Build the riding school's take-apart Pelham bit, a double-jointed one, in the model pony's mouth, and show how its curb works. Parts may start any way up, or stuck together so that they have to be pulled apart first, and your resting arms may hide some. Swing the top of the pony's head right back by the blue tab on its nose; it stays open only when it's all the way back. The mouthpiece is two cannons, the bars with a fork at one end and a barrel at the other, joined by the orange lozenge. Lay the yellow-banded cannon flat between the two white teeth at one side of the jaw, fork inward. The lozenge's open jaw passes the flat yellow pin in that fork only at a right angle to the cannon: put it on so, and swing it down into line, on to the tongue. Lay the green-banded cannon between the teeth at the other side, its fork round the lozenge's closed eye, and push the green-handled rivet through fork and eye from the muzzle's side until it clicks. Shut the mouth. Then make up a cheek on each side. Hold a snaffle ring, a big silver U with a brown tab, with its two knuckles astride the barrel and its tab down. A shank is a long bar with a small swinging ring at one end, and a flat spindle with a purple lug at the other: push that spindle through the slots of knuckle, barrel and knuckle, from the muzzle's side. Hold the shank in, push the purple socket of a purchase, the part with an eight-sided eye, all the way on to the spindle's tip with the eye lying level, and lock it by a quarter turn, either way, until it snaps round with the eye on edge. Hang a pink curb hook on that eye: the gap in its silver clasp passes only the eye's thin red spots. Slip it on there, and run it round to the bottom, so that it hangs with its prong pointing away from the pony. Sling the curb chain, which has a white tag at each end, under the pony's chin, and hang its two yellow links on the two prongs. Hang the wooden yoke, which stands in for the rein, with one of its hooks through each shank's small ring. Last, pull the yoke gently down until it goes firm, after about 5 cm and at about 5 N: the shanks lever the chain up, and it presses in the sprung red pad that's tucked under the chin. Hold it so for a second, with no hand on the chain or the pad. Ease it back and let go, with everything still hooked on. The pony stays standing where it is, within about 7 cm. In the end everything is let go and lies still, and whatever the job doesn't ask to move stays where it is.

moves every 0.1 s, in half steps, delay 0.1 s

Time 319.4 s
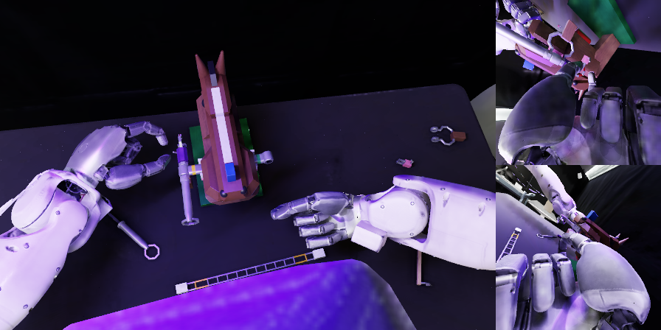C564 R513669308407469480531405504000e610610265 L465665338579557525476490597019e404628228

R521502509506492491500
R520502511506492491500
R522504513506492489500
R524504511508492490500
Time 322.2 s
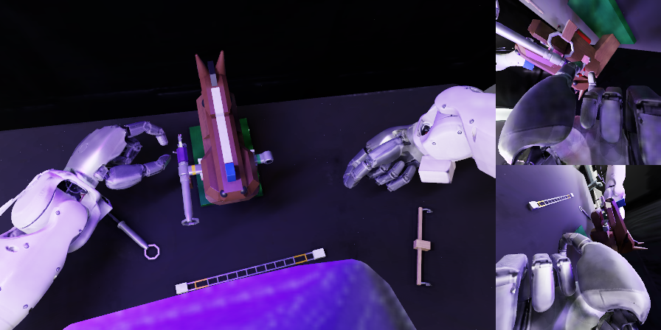C564 R548676325426534442481407468000e604591275 L465665338579557525476490597019e404628228

R522504511508490490500
R522504511508492490500
R518502510506494491500
R518502510506492491500
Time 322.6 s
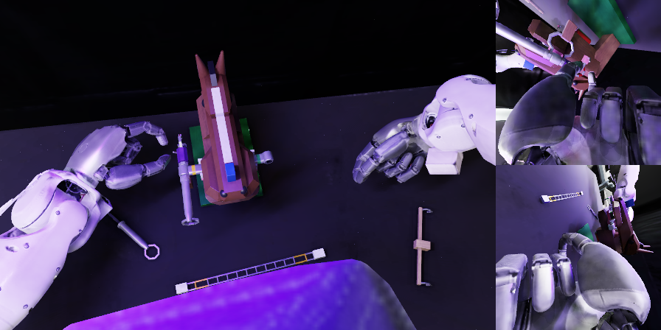C564 R553676328433543440476411462000e602589276 L465665338579557525476490597019e404628228

R520504511506490489500
R522504511506492489500
R522504511508492490500
R516504510506492491500
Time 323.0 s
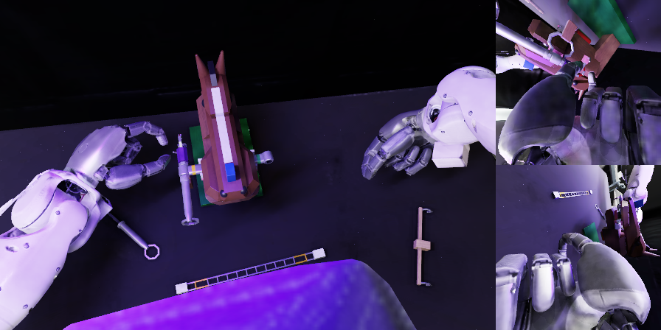C564 R558677330440552439472415456000e601589276 L465665338579557525476490597019e404628228

R518502512506492491500e488490508
R522504511508492490500
R522504513508492490500
R522504513506492489500
